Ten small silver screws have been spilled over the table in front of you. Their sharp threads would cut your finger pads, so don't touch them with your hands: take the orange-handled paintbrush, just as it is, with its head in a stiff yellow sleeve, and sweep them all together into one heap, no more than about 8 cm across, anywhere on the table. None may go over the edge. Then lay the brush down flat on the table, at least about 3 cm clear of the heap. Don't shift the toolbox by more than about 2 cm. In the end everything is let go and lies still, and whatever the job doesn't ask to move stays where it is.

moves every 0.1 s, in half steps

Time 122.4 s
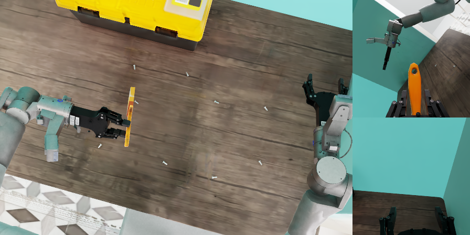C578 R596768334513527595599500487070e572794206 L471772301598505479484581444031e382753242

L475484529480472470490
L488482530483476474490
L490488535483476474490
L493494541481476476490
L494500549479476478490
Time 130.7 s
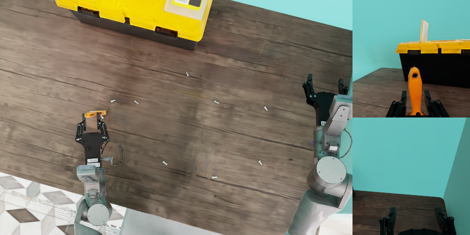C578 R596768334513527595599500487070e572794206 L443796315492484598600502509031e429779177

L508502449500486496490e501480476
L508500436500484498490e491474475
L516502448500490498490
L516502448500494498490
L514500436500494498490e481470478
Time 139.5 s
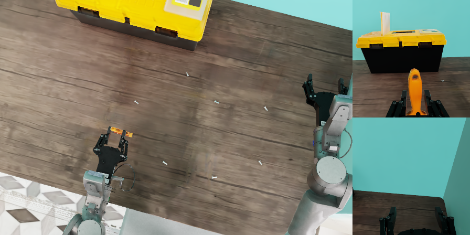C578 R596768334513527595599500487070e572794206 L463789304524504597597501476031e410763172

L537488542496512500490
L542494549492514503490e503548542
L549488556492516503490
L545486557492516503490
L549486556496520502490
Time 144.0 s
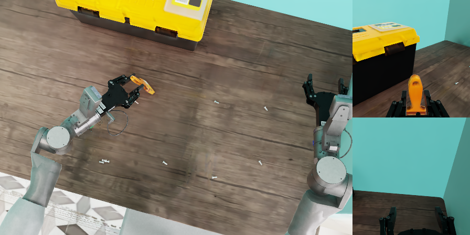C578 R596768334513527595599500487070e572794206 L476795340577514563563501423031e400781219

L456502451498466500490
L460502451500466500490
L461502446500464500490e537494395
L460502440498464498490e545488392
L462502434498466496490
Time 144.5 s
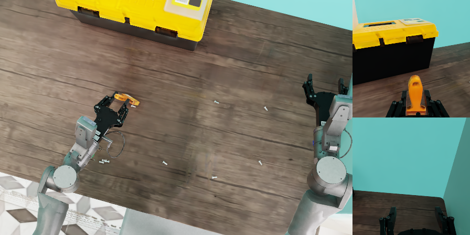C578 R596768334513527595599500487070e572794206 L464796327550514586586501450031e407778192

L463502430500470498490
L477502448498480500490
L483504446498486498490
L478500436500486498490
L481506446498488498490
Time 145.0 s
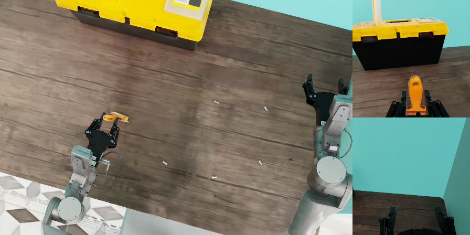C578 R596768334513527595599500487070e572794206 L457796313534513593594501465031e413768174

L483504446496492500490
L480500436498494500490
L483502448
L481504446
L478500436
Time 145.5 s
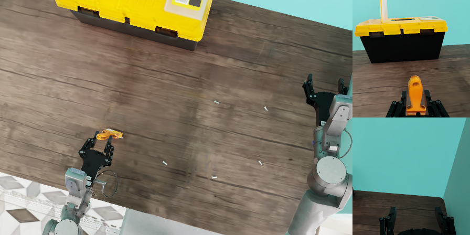C578 R596768334513527595599500487070e572794206 L453795301531513594595500469031e415757165

L482504450500502500490
L485504460498504500490
L484502456498506502490
L485502460498506502490
L488504467
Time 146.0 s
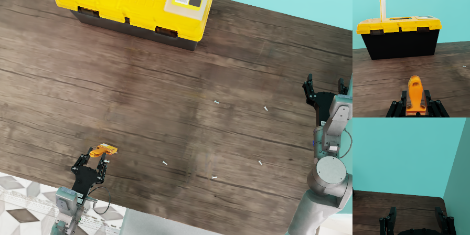C578 R596768334513527595599500487070e572794206 L449795289534513593594501465031e414744159

L491488479504502500490e514478486
L494472485508502497490e519484488
L496464502512500497490
L504464516513500494490
L504476514510500497490
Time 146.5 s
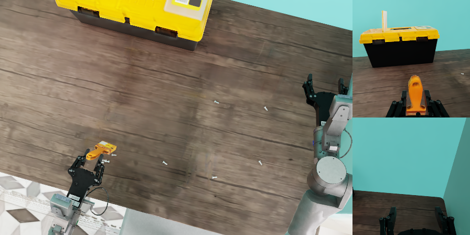C578 R596768334513527595599500487070e572794206 L449789288535505593593501465031e417743158

L502490504
hold
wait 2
L531498506502504498490
L560498513504510498490
L571496517506510497490
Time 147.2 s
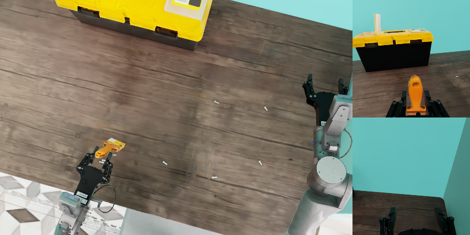C578 R596768334513527595599500487070e572794206 L457789290540503592592501460031e417747159

L571496519504510498490
L571498521501512496490
L571496521502512498490e491546527
L546494514502508500490
L546494514500510498490
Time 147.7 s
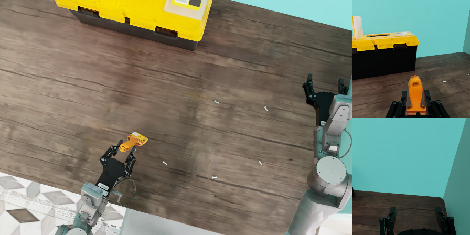C578 R596768334513527595599500487070e572794206 L472789294547502588588501453031e417758164

L561496519498512500490
L573492523500516500490
L548492516502510500490
L542494517500510502490
L551500520494512503490
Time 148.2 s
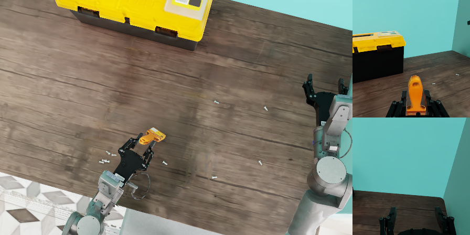C578 R596768334513527595599500487070e572794206 L485789299556505583583501444031e417767170

L559492523496514502490
L561486523498514502490
L566488526495514505490
L568486530491514507490
L545484521497510504490
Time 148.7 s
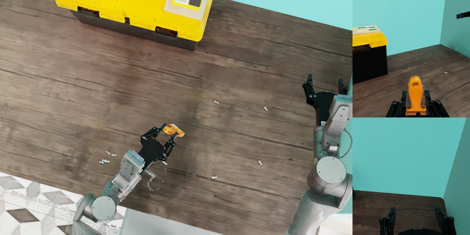C578 R596768334513527595599500487070e572794206 L500789305564513576576500435031e419779182

L545482521497510504490
L558494525489512509490
L543484521497510504490
L545482521499510504490
L559498521493514507490
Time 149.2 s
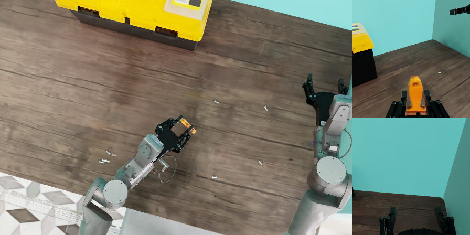C578 R596768334513527595599500487070e572794206 L509788309569522569571500430031e423787193

L570492528495518507490
L570492530495516509490
L572494527497518504490
L575496523500522500490
L573504521500524500490
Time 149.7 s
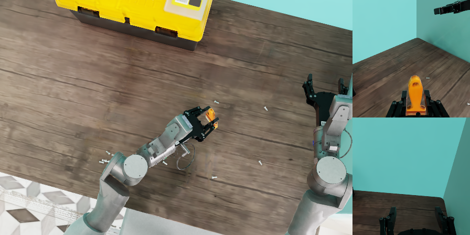C578 R596768334513527595599500487070e572794206 L529788315579528554557500418031e431795216

L548502514500516500490
L548502516502516500490
L563506516500522500490
L571504521500524500490
L548500516500516500490
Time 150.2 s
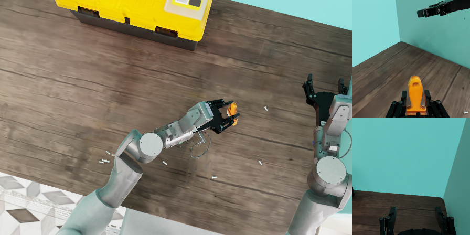C578 R596768334513527595599500487070e572794206 L543789319587528540542500409031e436796232

L548502516500516500490
L563504516500522500490
L573504521502526500490
L544500515502516500490
L542502515500516500490
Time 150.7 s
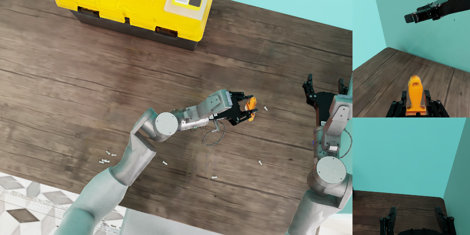C578 R596768334513527595599500487070e572794206 L555790322592528526527501404031e441793245

L560506515498524500490
L567506522500526500490
L565506524500526500490
L567508524500528500490e547444585
L561506523500524500490e546440577
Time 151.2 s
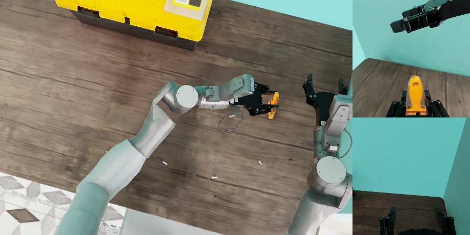C578 R596768334513527595599500487070e572794206 L571792325596527504504500400031e452785262

L543518519500512502490
L534524512
L512518502
L494508501
L474508501e469500508
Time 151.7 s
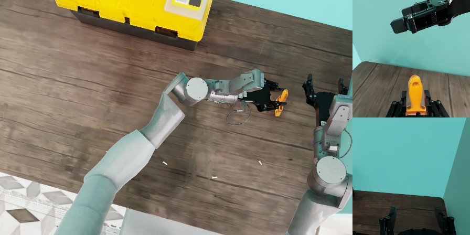C578 R596768334513527595599500487070e572794206 L577795328596527498498500400031e456779268

L460508501e456502505
L444508505502506504490
L432508502500514502490
L425508509500512502490
L420506518500508502490
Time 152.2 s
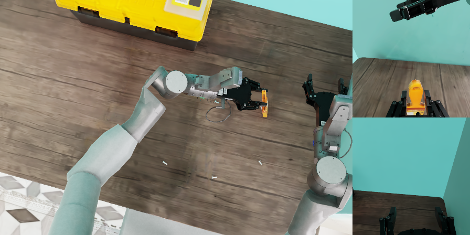C578 R596768334513527595599500487070e572794206 L563795328596527490490500401031e446779270

L441504513
L441502513
L433502508
L441502511
L442502507500492500490
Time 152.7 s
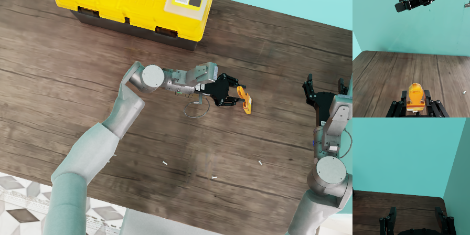C578 R596768334513527595599500487070e572794206 L548796330596528490489501401031e436779269

L432500504500488500490
L442502503498488500490
L442502501498484500490
L433500496500478500490
L441502497500482500490
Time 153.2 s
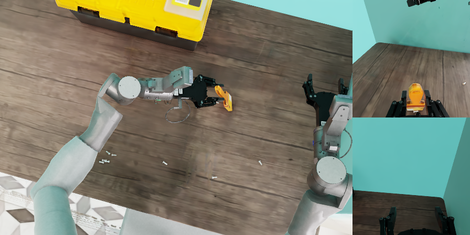C578 R596768334513527595599500487070e572794206 L534796331596528504504501400031e423782259

L442502491500480500490
L432500490500474500490
L444504487498480500490
L445502483498480500490
L435500482500476500490
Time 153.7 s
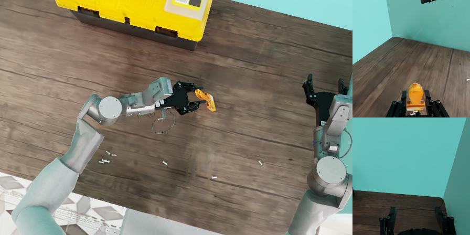C578 R596768334513527595599500487070e572794206 L521796329594527520521501402031e413784247

L445504481500482500490
L445504477498484500490
L435500476498480500490
L447502478498484502490
L448504474498486502490
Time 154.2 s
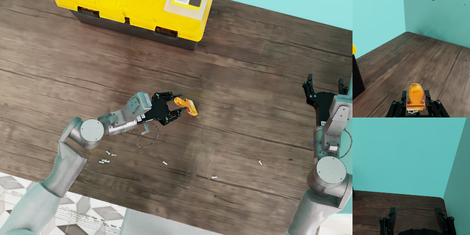C578 R596768334513527595599500487070e572794206 L507796324589528535536500407031e403782231

L438500469500484500490
L448502474500488500490
L450504472500488500490
L441500467500486500490
L452504470498490502490
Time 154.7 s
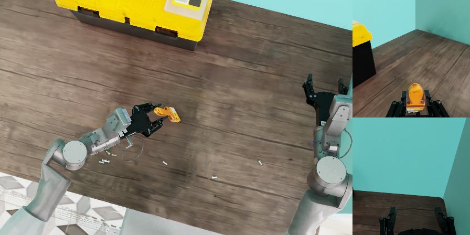C578 R596768334513527595599500487070e572794206 L493796317584527546548500412031e396776214

L450504470498490502490
L441500465500488500490
L452502470498490500490
L454504467498492500490
L445500463500492500490
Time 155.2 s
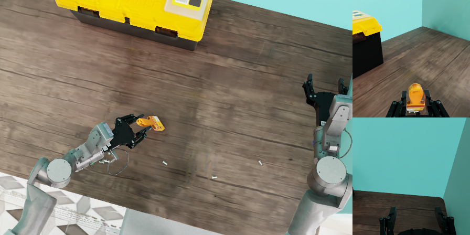C578 R596768334513527595599500487070e572794206 L481795309580528553555501416031e393769199

L454504467498494500490
L454502467498494500490
L447498460500494500490
L454502467
L454504467498494500490
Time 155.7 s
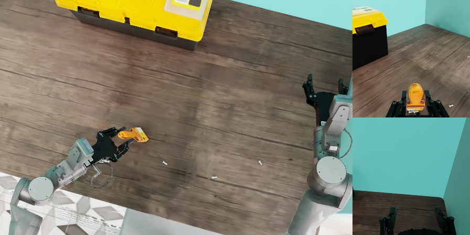C578 R596768334513527595599500487070e572794206 L469796301578528556558501419031e395761185

L447500460
L453502466
L452502468
L445502461500496500490
L456506471
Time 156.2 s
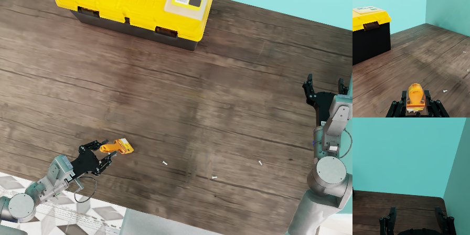C578 R596768334513527595599500487070e572794206 L458795292577527558560501420031e398753175

L461506477
L458504471
L459504475
L469502482
L485486492
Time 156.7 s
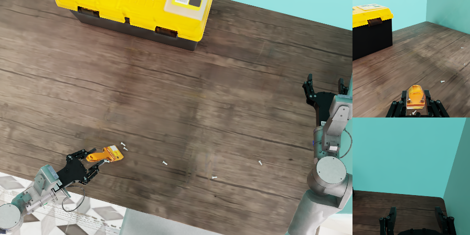C578 R596768334513527595599500487070e572794206 L450795286577527558561500420031e401749170

L496472500e517504488
L516462512e515516494
L527456525
L520470518
L509486507
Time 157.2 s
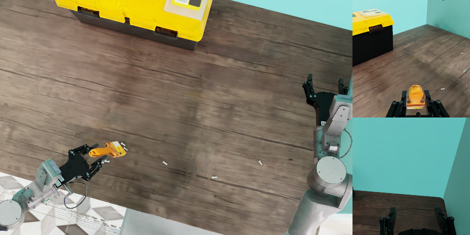C578 R596768334513527595599500487070e572794206 L453788289576528558561500421031e402751170

hold
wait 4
L481502525498494502490
L464504547498486502490
L458506552500484504490
L454508550497486506490
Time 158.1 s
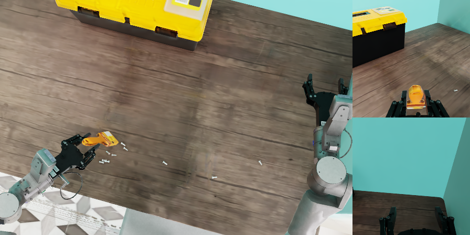C578 R596768334513527595599500487070e572794206 L448789296571529564567501425031e401753172

L450512553493486509490
L452510548493488509490
L456514548487490512490
L452518554482490516490
L465510543488494514490
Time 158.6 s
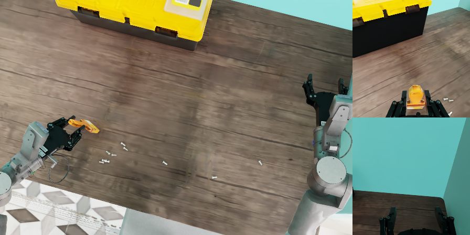C578 R596768334513527595599500487070e572794206 L435793310560544567574500433031e392755184

L481510539486496518490
L485516542476496521490
L503508542475500523490
L511508541477500525490e460494596
L530508545488502514490e473506588
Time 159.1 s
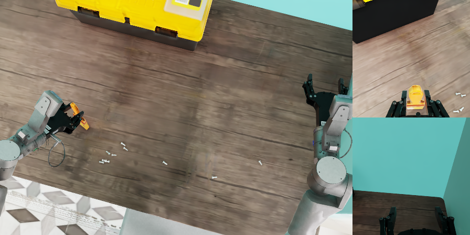C578 R596768334513527595599500487070e572794206 L435796320548566558576501435031e382753202

L543510553
L528510533
L528512531
L538514544
L528512531
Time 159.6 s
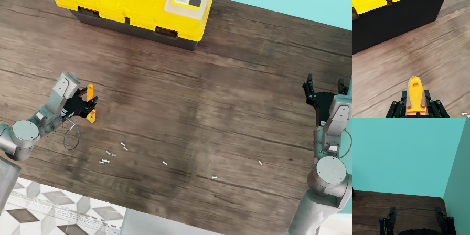C578 R596768334513527595599500487070e572794206 L444797330548566557576501435031e380755216

L526510529507500495490
L531512538514498486490
L535514536520500479490
L528514531525500477490
L519516520525500475490
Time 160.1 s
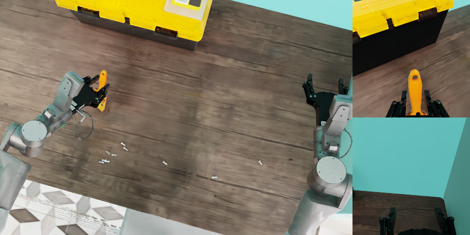C578 R596768334513527595599500487070e572794206 L451797340557546568576503435031e383760218

L514516512525500475490
L495494495523498477490e531540456
L483472478521498477490e527528442
L499474458520504479490
L523488441518512482490
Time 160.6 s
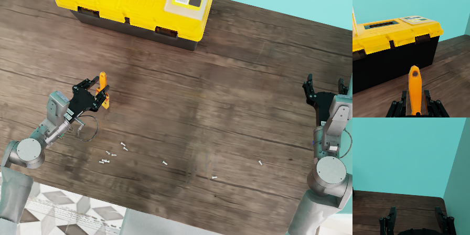C578 R596768334513527595599500487070e572794206 L453791335566518573574502433031e389767208

L529498442512512484490
L529502444510512485490
L536502437514516484490
L531506444512512486490
L529512444507508489490
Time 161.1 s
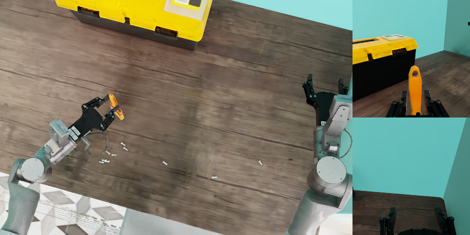C578 R596768334513527595599500487070e572794206 L461789322575500566566502425031e393769200

L533512441507508491490
L535510441505508491490
L522508465501506494490
L516508470e515504478
L516508470e517502472
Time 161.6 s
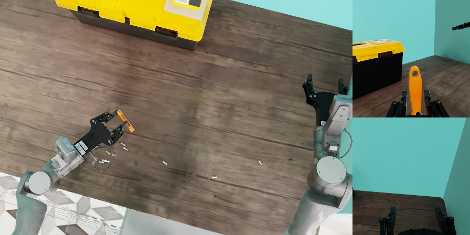C578 R596768334513527595599500487070e572794206 L467790312578494563563502422031e397770194

L516506470
L513504476
L511506478
L510504481
L510504483
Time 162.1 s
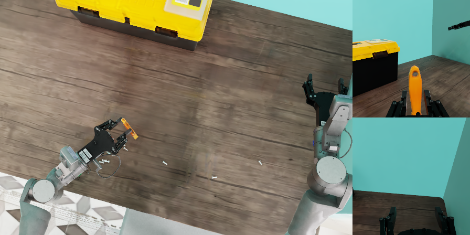C578 R596768334513527595599500487070e572794206 L469791307578494563563502422031e398769190

L510504483
L510506483
L508506485
L505504491
L503502496
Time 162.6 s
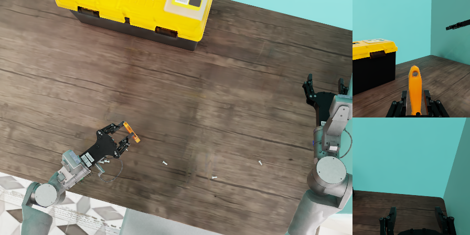C578 R596768334513527595599500487070e572794206 L470791305578494563563501422031e399769188

L503502496
L503504496
L501506496
hold
hold
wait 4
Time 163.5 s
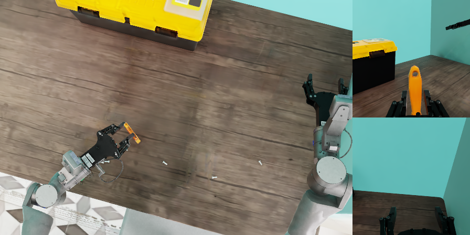C578 R596768334513527595599500487070e572794206 L471791304578494563563501422031e399769188

L504504501498500502490
L506510503499500504490
L504506503
L502506504
L500510504
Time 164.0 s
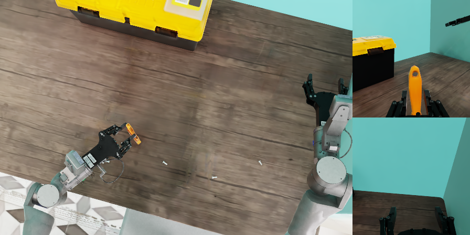C578 R596768334513527595599500487070e572794206 L472794304578496563563502422031e399769188

L500510504
L499510504
L500500500
hold
hold
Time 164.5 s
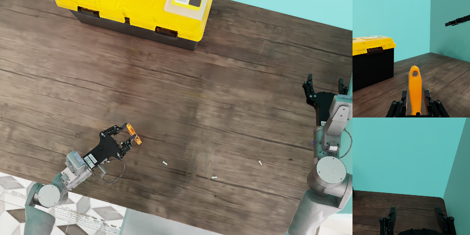C578 R596768334513527595599500487070e572794206 L472794304578495562563502422031e400770188

hold
hold
L495500505
L493500505
L486502498
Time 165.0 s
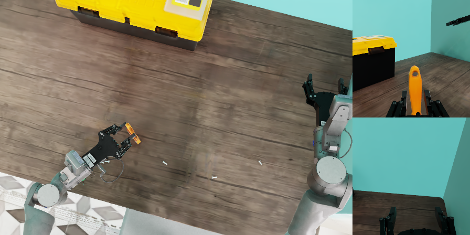C578 R596768334513527595599500487070e572794206 L471794305578495563563502422031e400769188

L480502488
L476502483
L473502479
L471502475
L467502474
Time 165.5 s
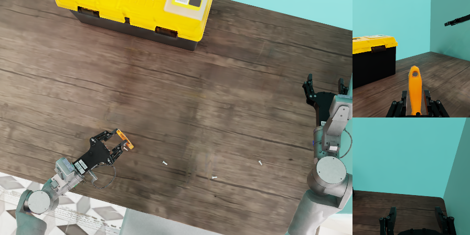C578 R596768334513527595599500487070e572794206 L465795300578495563563502422031e398765184

L467502474
L465502474
L467502474
L467502476
L469502476
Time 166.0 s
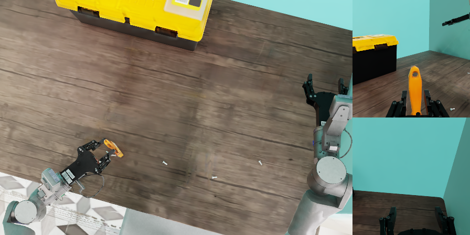C578 R596768334513527595599500487070e572794206 L457795293578495562563502422031e397759180

L469502478
L473502481
L476502483
L489486491
L498472500
